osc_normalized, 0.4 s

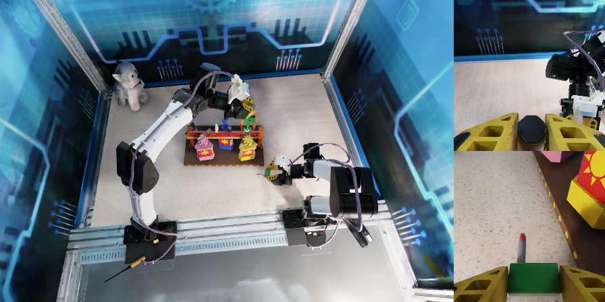R 183 -176 56, 21 88 -43, 97 -23 -1, 35. L 318 -105 315, -10 -93 -36, -100 9 2, 17. Camera -185 9 982, 46 -2 -89, -9 -100 -2

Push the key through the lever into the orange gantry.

[0.034, 0.003, 0.155, -0.277, 0.341, -0.077, 1.00, 0.000, 0.000, 0.000, 0.000, 0.000, 0.000, 0.68]
